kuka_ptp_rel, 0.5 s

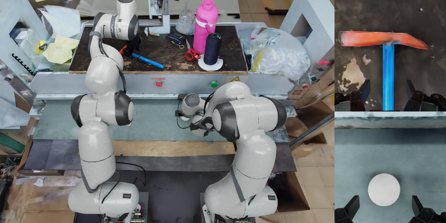R joints 0 23 10 -135 -57 172 63, 531 -93 83, 30 1 -95, 1 -100 0, 88. L joints 0 38 -7 -58 9 103 -69, 772 217 382, 14 7 -99, 88 -47 9, 64. Camera -108 -1 1203, 51 2 -86, 1 -100 -2

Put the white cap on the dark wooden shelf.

R: PTP_REL {A1 2.01, A2 2.78, A3 -2.40, A4 2.12, A5 -2.07, A6 1.08, A7 2.08}
R: GRIP(87.9)
L: PTP_REL {A1 -0.03, A2 0.29, A3 0.03, A4 0.55, A5 0.01, A6 -0.47, A7 0.07}
L: GRIP(70.3)
